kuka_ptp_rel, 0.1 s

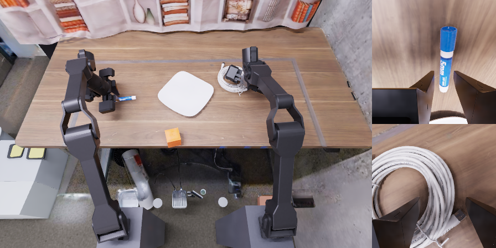R joints 4 138 113 -33 12 28, 593 -250 40, 55 -18 -82, -44 -89 -10, 54. L joints 14 141 128 -68 19 -82, 512 320 47, 22 -28 -93, 97 10 20, 23. Camera -23 29 775, 48 -1 -88, -1 -100 0

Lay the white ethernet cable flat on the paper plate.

R: PTP_REL {A1 -0.02, A2 0.34, A3 0.17, A4 0.18, A5 -0.01, A6 -0.02}
R: GRIP(53.6)
L: GRIP(23.0)
